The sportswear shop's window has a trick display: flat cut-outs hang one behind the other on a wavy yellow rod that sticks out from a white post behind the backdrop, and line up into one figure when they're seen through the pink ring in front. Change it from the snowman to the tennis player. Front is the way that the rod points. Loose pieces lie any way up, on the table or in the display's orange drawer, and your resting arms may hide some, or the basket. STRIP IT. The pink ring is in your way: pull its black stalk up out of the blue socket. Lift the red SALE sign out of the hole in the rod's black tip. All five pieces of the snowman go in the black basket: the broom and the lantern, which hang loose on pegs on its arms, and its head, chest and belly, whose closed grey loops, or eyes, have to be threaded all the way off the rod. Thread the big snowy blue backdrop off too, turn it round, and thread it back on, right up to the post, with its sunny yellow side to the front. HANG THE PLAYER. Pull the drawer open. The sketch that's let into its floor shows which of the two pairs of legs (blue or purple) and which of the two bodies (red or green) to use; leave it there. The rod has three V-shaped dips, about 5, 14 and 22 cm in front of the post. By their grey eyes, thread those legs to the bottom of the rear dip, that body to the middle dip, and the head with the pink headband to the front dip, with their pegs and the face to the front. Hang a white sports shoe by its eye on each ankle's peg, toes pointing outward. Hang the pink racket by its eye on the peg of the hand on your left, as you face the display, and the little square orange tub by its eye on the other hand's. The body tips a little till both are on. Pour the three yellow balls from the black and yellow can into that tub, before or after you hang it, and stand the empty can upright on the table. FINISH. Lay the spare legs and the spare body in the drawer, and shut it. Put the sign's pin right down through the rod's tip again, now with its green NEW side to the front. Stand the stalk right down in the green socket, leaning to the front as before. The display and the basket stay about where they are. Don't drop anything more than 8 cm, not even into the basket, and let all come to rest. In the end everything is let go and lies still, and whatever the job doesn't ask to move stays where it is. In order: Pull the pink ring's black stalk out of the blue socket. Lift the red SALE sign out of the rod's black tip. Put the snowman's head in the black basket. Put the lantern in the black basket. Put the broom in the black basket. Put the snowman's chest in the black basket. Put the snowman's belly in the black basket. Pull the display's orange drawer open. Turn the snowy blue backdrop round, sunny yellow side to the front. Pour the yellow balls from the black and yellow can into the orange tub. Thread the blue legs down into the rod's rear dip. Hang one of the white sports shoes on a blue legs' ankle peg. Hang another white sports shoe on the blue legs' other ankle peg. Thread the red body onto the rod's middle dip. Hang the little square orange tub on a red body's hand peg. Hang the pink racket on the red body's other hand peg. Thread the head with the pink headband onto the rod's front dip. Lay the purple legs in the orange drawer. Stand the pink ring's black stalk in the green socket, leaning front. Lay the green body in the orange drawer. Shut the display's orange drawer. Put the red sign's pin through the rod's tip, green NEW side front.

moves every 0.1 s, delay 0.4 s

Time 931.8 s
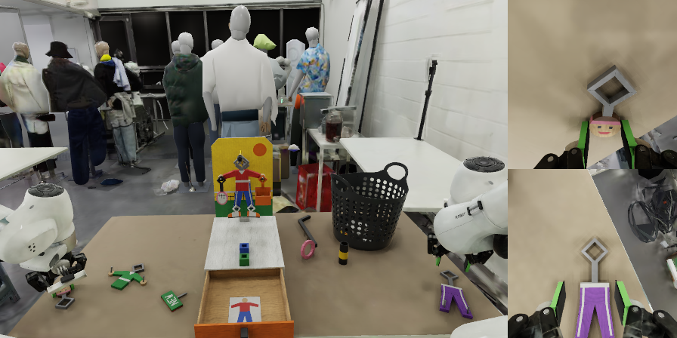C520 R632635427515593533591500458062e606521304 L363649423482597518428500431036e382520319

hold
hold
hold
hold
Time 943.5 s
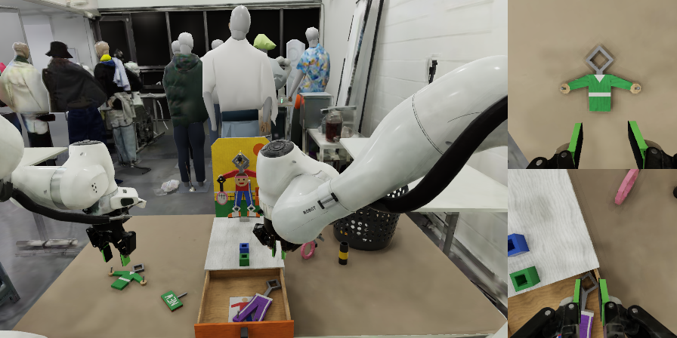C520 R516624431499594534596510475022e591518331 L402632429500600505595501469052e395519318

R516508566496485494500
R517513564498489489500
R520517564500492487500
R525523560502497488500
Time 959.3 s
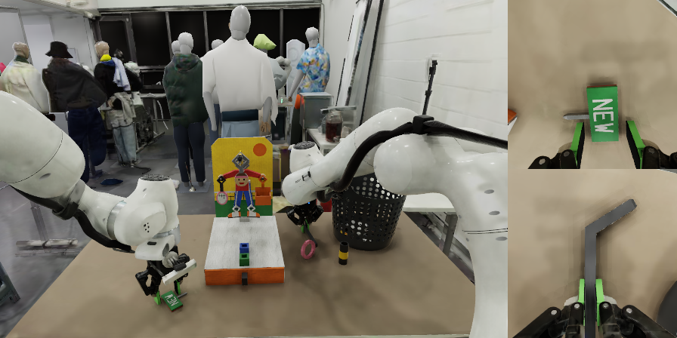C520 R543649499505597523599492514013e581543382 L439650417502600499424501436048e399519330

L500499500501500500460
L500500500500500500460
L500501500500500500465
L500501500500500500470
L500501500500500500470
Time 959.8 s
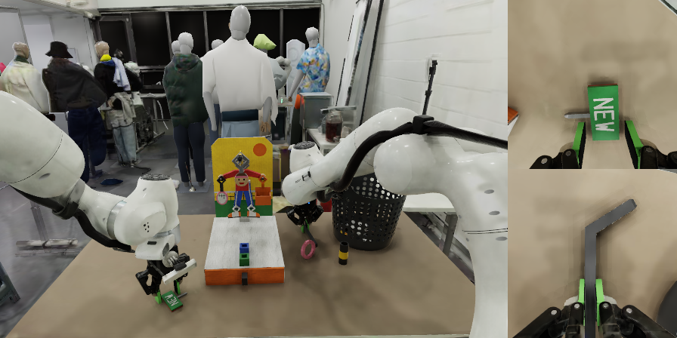C520 R543649499505597523599492514013e581543382 L439649417502600499423501436040e398519330

L500489500500500500470
L500477500
L504464497501503504490
L508461493501506507490
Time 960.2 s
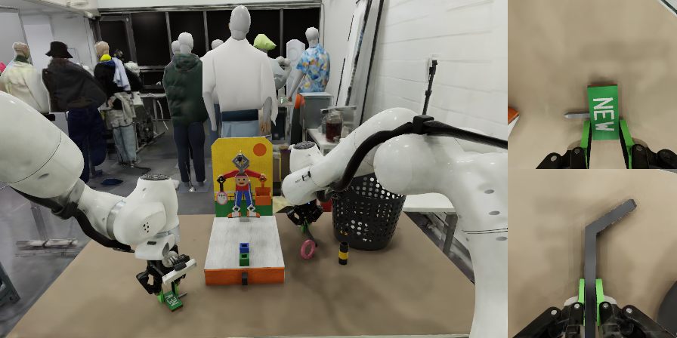C520 R543649499505597523599492514013e581543382 L439649417502600499423501436031e398518329

L518460486504512514490
L523456482506518519490
L527450479508521521490
L526448480507523520490
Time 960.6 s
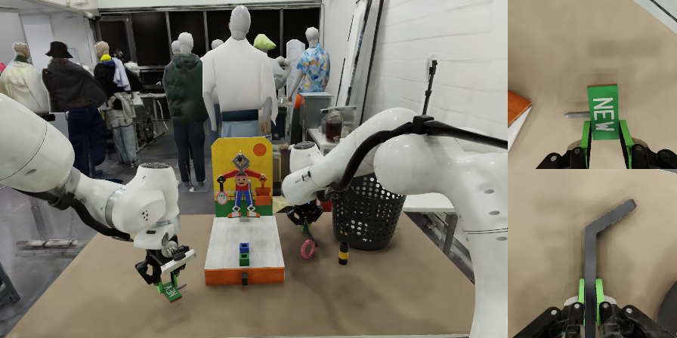C520 R543649499505597523599492514013e581543382 L440640416499600500421499438031e396518324

L522447484507524519490
L522447485507524519490
L522445486506525519490
L521445488506525519490
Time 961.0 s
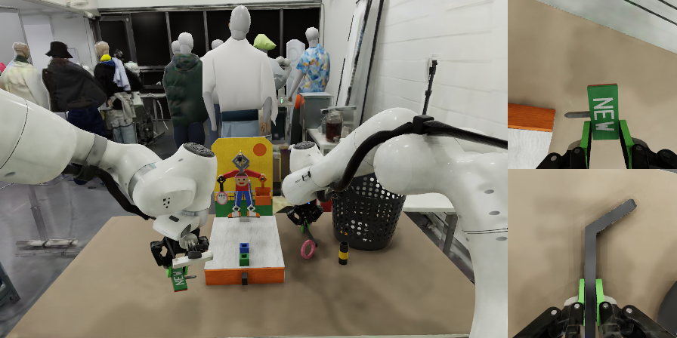C520 R543649499505597523599492514013e581543382 L450622409475596513410481462031e396519315

L520445491507525518490
L519445492508525517490
L518446494510525517490
L518446496511524517490
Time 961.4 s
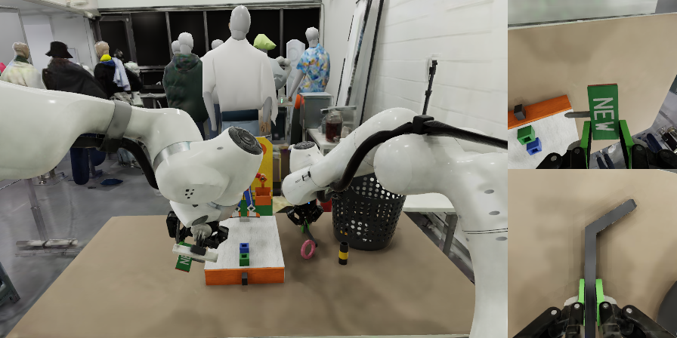C520 R543649499505597523599492514013e581543382 L459603404460586531409461490031e396520311

L518449499513523516490
L518450502515523515490
L519453508518523515490
L520455511519521515490
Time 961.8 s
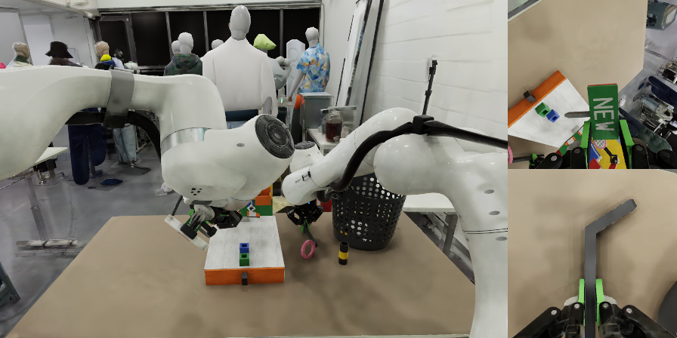C520 R543649499505597523599492514013e581543382 L469578401457567560426435519031e393521306

L523458519520519516490
L525458526521518517490
L526462536519516519490e506496510
L527464543516514520490e510494518
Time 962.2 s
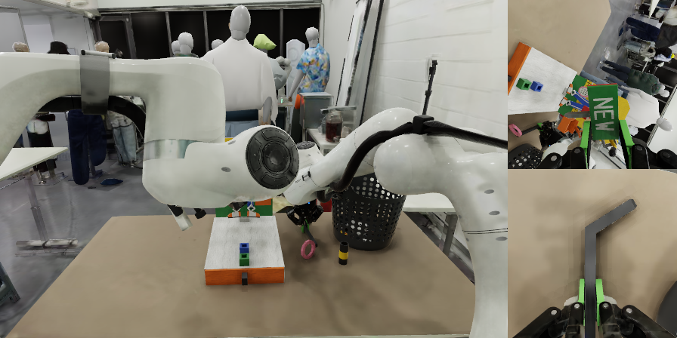C520 R543649499505597523599492514013e581543382 L478557403469541586451416523031e389523300

L525472543510511518490
L522480538506509516490
L511496520503504509490
L505509508502501503490
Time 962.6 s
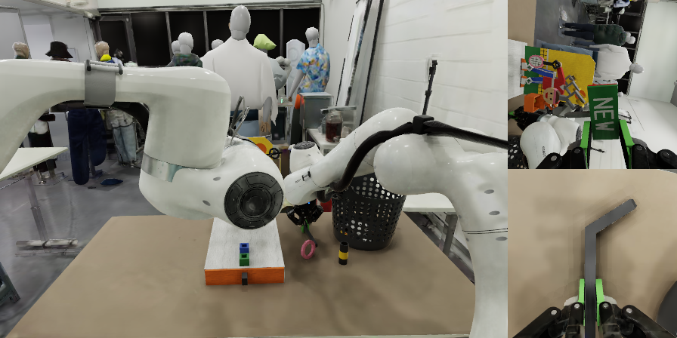C520 R543649499505597523599492514013e581543382 L489541414486509599481402506031e389523300

L501511500
L499501498
L498495499
L498497500
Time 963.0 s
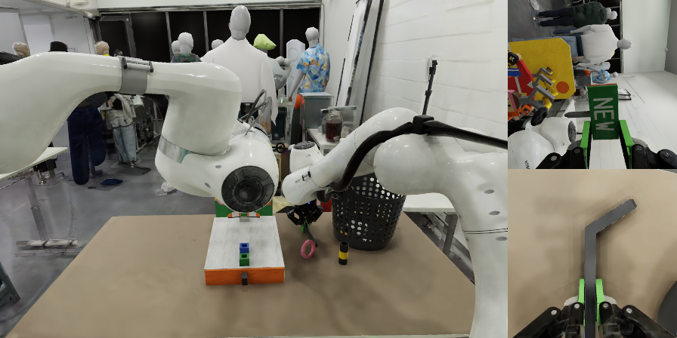C520 R543649499505597523599492514013e581543382 L496537427495501600499400501031e394520307

L498498500
L498498500
L499498499
hold
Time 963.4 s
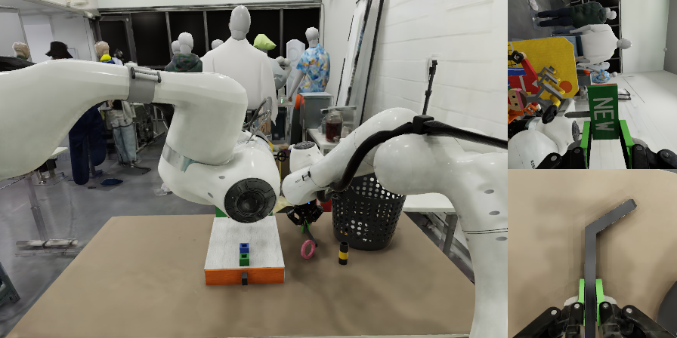C520 R543649499505597523599492514013e581543382 L496539427495500600500400500031e395520308

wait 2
L499503500
L499505500
L499508500
L500508500
L501508500
L501508500
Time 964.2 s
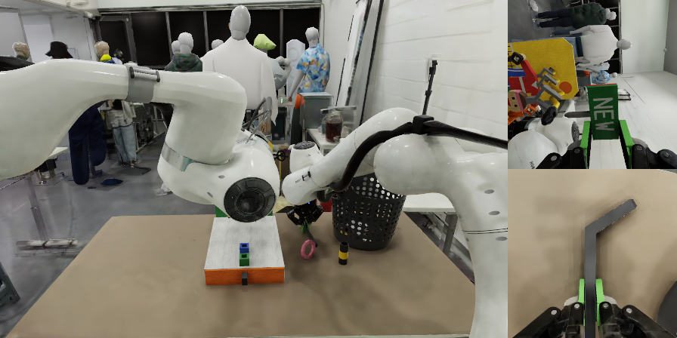C520 R543649499505597523599492514013e581543382 L496539427495500600500400500031e394520308

L501511501
L501513501
L501513501
L501511501
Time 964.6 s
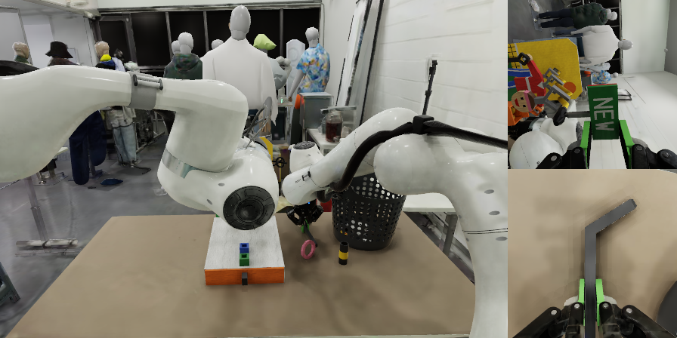C520 R543649499505597523599492514013e581543382 L495542427495500600500400500031e395520308

L501508500
L501507500
L501504500
L501502501
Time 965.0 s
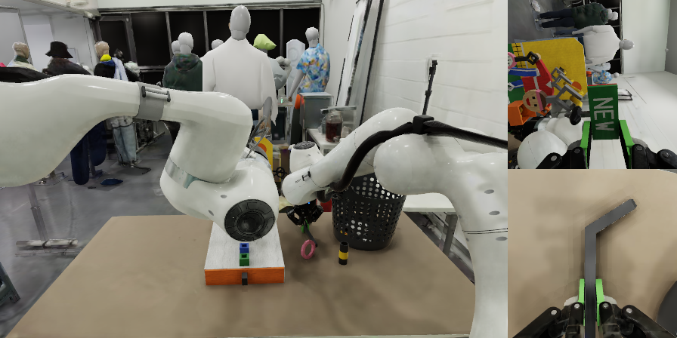C520 R543649499505597523599492514013e581543382 L495547427495500600500400500031e396520309

hold
hold
L501500501500501500516
L501500501500501500516
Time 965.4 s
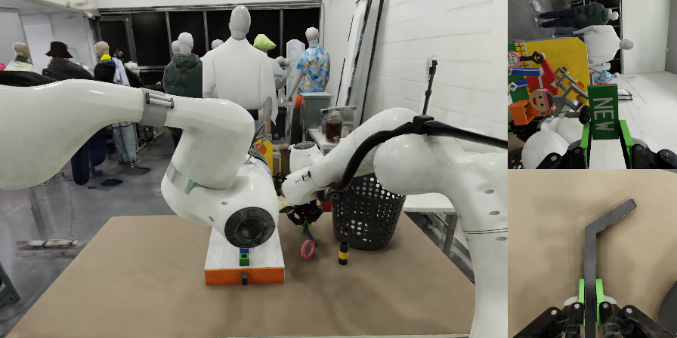C520 R543649499505597523599492514013e581543382 L495549427495500600500400500031e396520309

L501500501500501500516
L500500500500500500510
L501500487
L501500475
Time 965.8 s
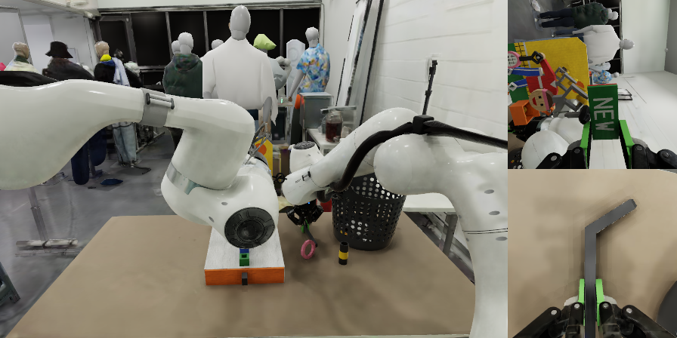C520 R543649499505597523599492514013e581543382 L496549427495500600500400500034e396520309

L494502469500498493500
L487504473499496486500
L480509488499493477500
L477510497499492471500
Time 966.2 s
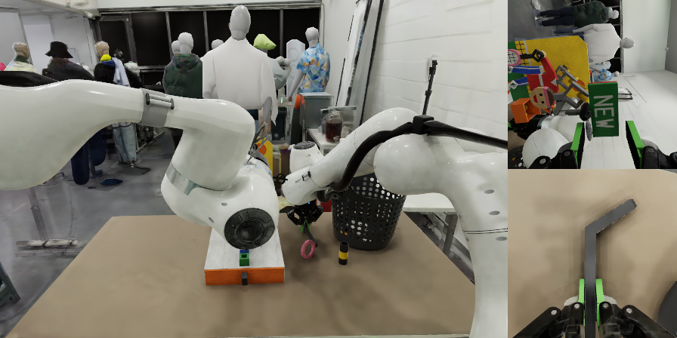C520 R543649499505597523599492514013e581543382 L496549424496500600500400500047e395520308

L475511502499491469500
L475511502499491469500
R500487500 L474509501500490469500
R500474500 L475510501501489469500
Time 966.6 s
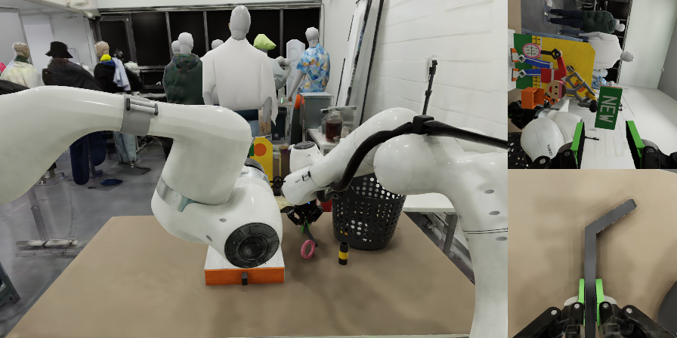C520 R543649499505597523599492514013e581543382 L492550416491502600479402500047e392521304

R493465487499501501490 L475510502501488469500
R485467476499501503490 L476510502501488469500
R474472459498501506490 L476509503502488470500
R470473449498502509490 L476509503502488470500
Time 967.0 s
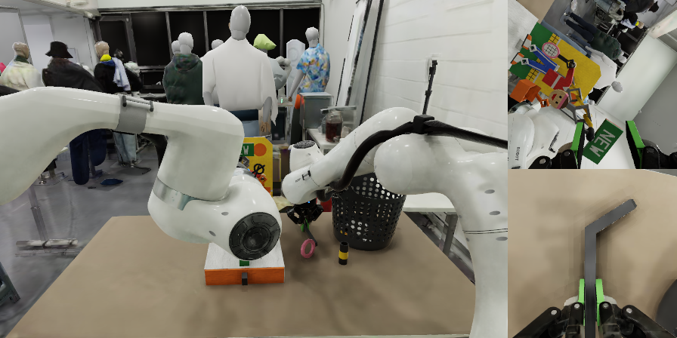C520 R542648500504597523599492514013e581543382 L482555417479509597437423494047e392522303

R470473441496504515490 L477510503503487470500
R473474441495505519490 L477510502503487470500
R478476442494507525490 L478510503503486471500
R478476441493509529490 L477509503503486471500
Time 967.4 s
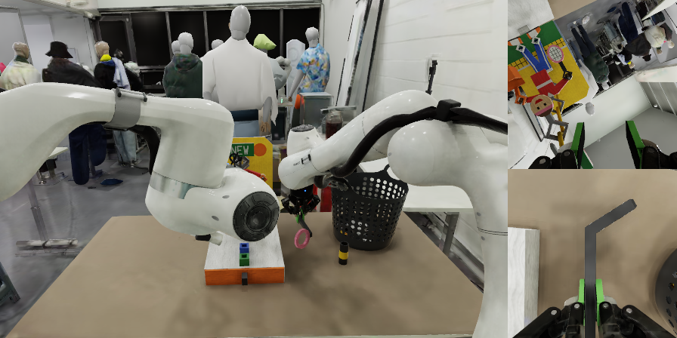C520 R535633489499598522599498513013e583534372 L471559418467519593410464475047e391522302

R478477443492510531490 L478509503504485471500e500503490
R478478448492511532490 L479510503504485471500
R476480456492512532490 L480510503504484471500
R475482458492513531490 L481510503504484472500
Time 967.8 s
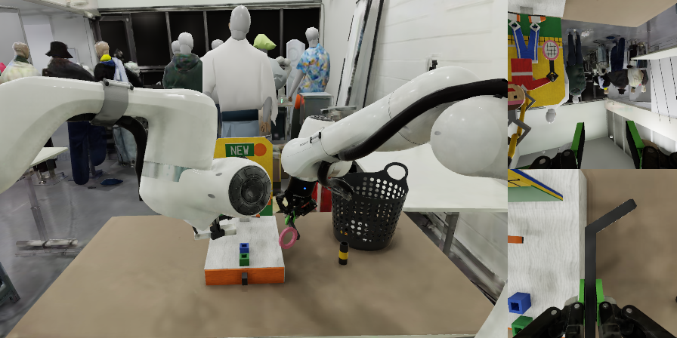C520 R523622465471595515596529502013e589523354 L461563419460530587411507456047e391522300

R469481462491513530490 L481509504504484472500
R464480465491513531490 L481509504505483472500
R461480468491513531490 L481510503505483473500
R461482469491513531490 L482510503505483474500
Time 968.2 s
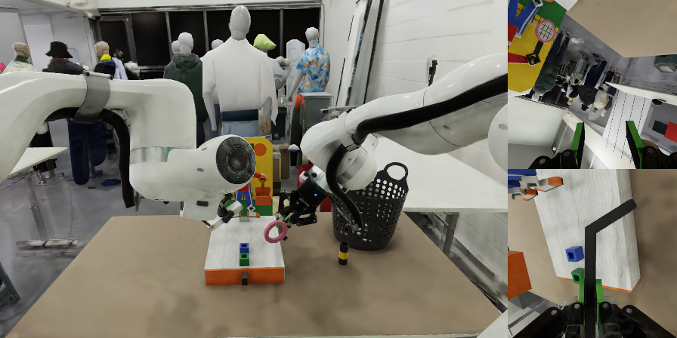C520 R514613444434575512572566480013e594518336 L452567421455542579435546439047e390524297

R465483472492511527490 L482510503505482473500
R470486476492510524490 L482509503505481473500
R483501487495507514490 L483509503505481474500
R493514494499503506490 L484509503505481475500
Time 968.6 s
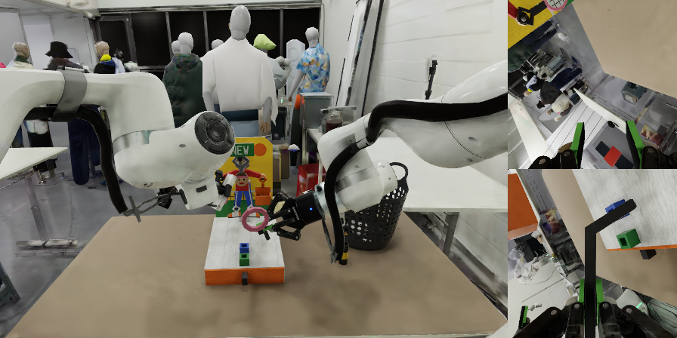C520 R501605432413547516537584460013e597518327 L445570422455553572471568432047e389524295

R500513501 L483508504505481474500
R499502501 L484508504505481474500
R500497501 L484508503505480475500
R500498499 L485509502505479475500
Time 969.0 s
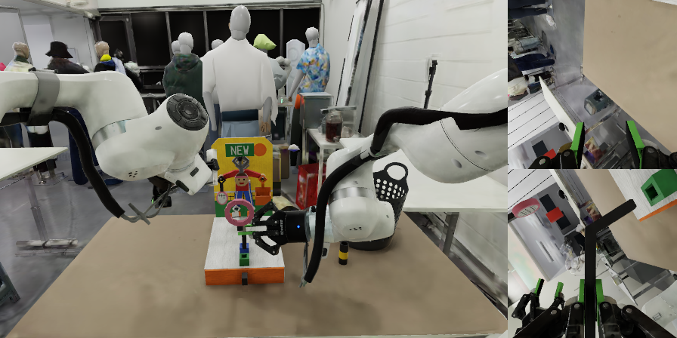C520 R489602421405519526503584447013e597518325 L437575424459565564525576439047e388526291

L485508503505480475500
L484507504505480475500
L484507504505479475500
L486507504505479476500
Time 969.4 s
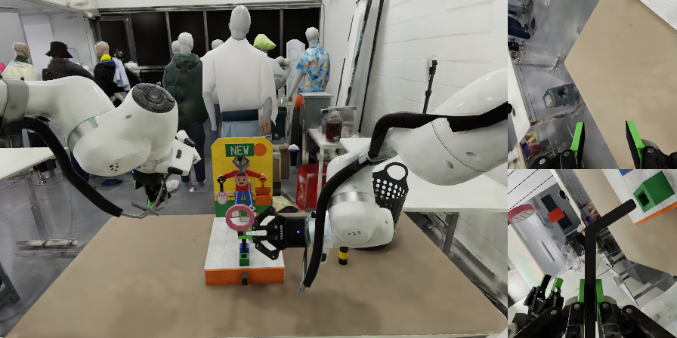C520 R489604422405518526502585447013e596518328 L430578426466574558567562460047e387528288

L486507503505479476500
L485507503505479475500
L485507503505479475500
L486507504505479476500
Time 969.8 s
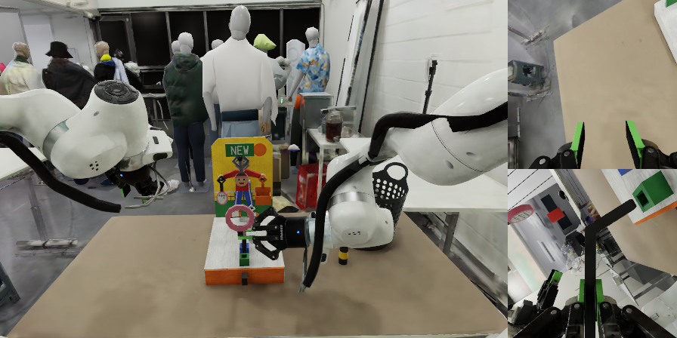C520 R489604422405518526502585447013e596518328 L423580427476580555594534491047e388530284

L487506504504479477500
L486505504504479477500
L489504502504485482500
L493504501503490488500
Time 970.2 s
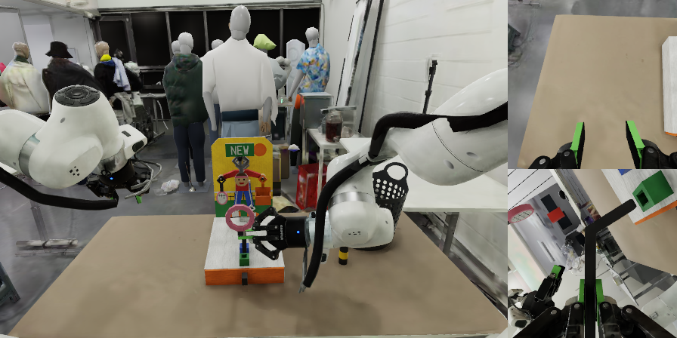C520 R489604422405518526502584447013e596518327 L417583429488582556597498524047e388533279

L498502500501495494500
hold
hold
hold
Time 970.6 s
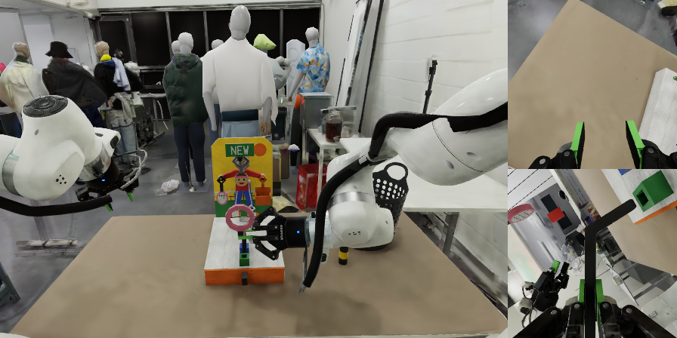C520 R489604422405518526502584447013e596518327 L411585431496581558583470548047e390534277

hold
R500503500500499500490
R499506499501498500490
R500509500
R500509502
R500509502
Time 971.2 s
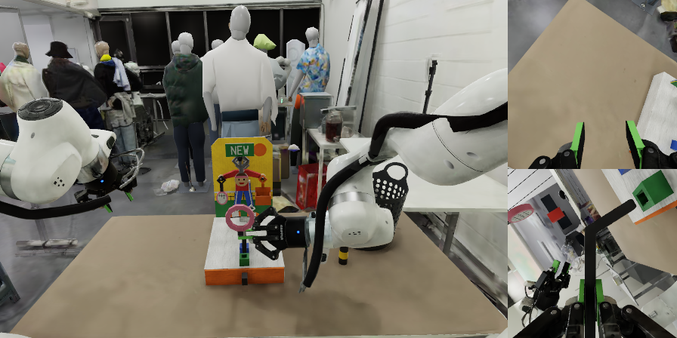C520 R489604422405518526502585447013e596518328 L411585431497581559580467550047e390535276

R500509502
R500512502
R500513502
R500511501
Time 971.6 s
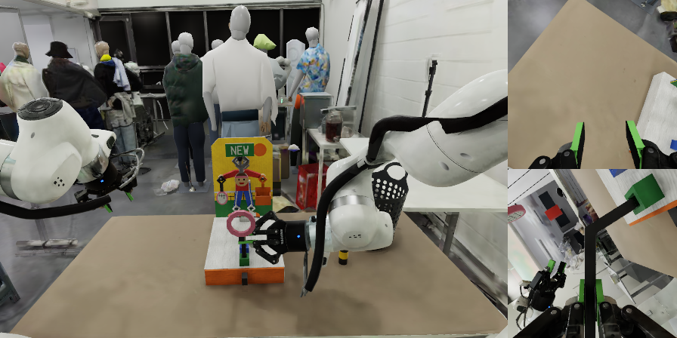C520 R489607421405518524503585447013e595518330 L411585431497581559580467550047e390535276

R500508501
R500503501
hold
hold
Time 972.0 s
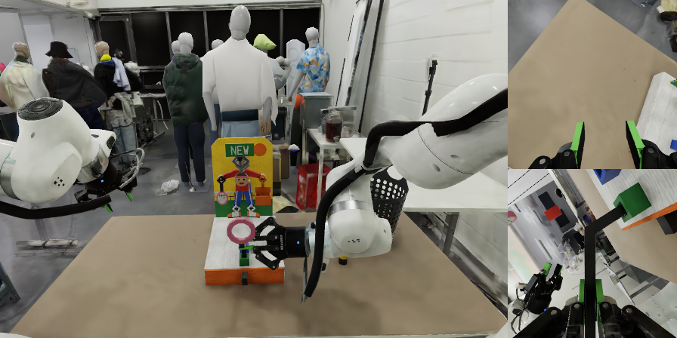C520 R489611421405518524503585447013e594518333 L411585431497581559580467550047e390535276

hold
R500501502500500500521
R500501502500500500521
R500500501500500500521
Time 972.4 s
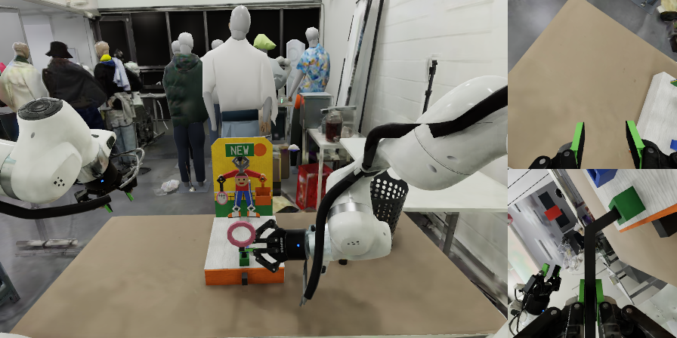C520 R489613421405518524503585447013e593518334 L411585431497581559580467550047e390535276

R500500500500500500513
R511498497
R521496494
R533493490
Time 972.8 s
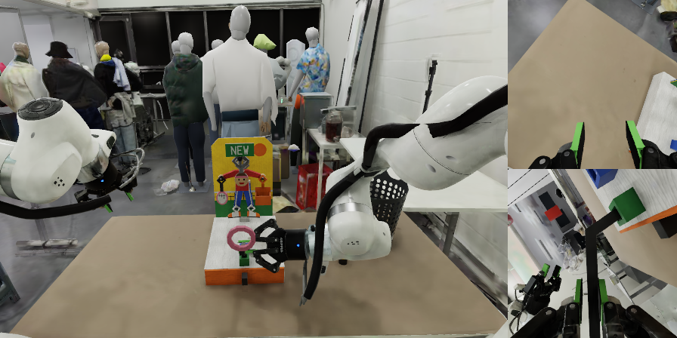C520 R489613422405518524503585447025e593518334 L411585431497581559580467550047e390535276

R535491489
R542487490
R547483490
R539485491
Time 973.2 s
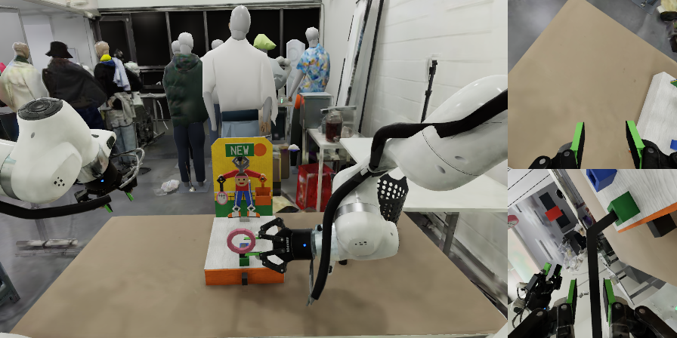C520 R494612421405518524502585447034e596518330 L411585431497581559580467550047e390535276

R526490492
R509498496
R503500499
hold
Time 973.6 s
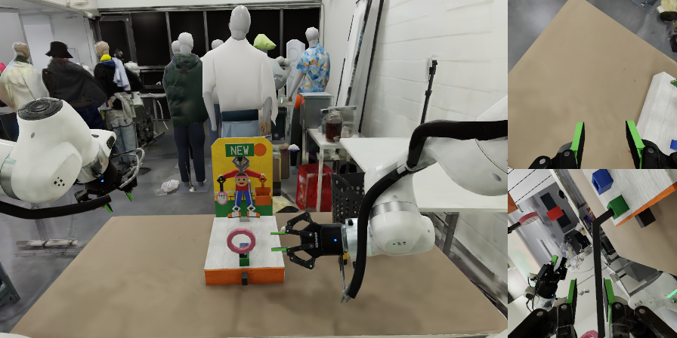C520 R509607418405518525502585447034e602518319 L411585431497581559580467550047e390535276

hold
hold
hold
hold
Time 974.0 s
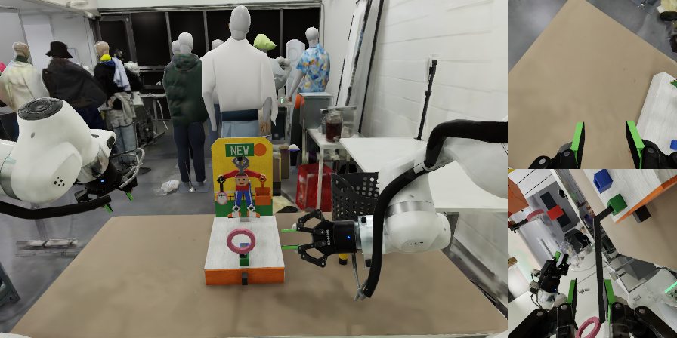C520 R516605416405518524502585447034e605519313 L411585431497581559580467550047e390535276

hold
hold
hold
hold
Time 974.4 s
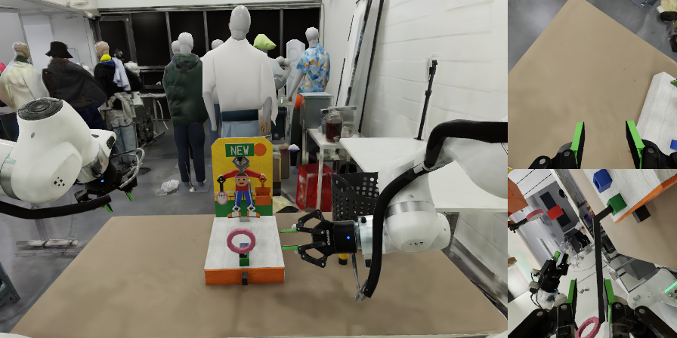C520 R516605416405518524502585447034e605519313 L411585431497581559580467550047e390535276

hold
hold
hold
hold
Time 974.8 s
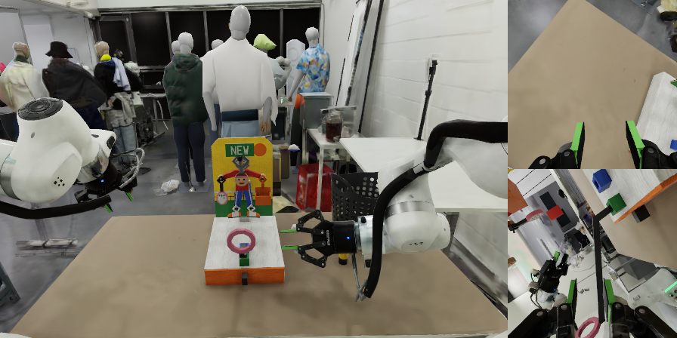C520 R516605416405518524503585447034e605519313 L411585431497581559580467550047e390535276

done
